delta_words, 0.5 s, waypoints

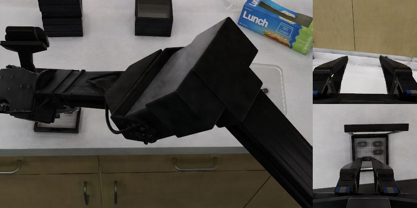R -155 657 414, 8 89 44, 100 -8 -1, 20. L -367 214 219, -27 -10 96, 96 2 28, 65. Camera 701, 7 83 55, 100 -9 0

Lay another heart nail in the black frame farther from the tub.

R left 8 down 8 away 10 tipaway 1 tipleft 1 close 5 L up 1 tipaway 0
